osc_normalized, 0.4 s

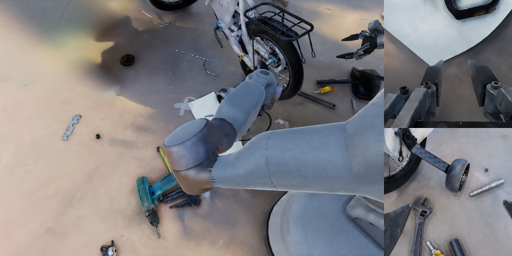R 288 -451 218, 73 31 -61, 38 -92 -2, 101. L 307 54 81, -1 2 -100, 49 -87 -2, 29. Camera 109 472 956, 35 -29 -89, -65 -76 0

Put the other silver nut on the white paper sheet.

[0.000, 0.000, 0.000, 0.000, 0.000, 0.000, -1.00, -0.047, -0.091, 0.074, -0.011, 0.002, 0.002, 0.25]
